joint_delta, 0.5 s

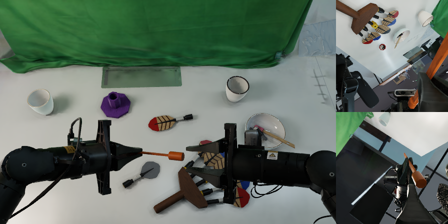R joints 18 63 -53 63 50 64, 206 -45 321, 24 90 -36, -84 1 -55, 34. L joints -19 65 -55 -51 52 -70, 239 74 278, 34 -78 -52, 83 -1 55, 3. Camera 12 15 824, 51 -2 -86, -1 -100 2

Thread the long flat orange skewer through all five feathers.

R568544498521423482501 L500500500500500501497
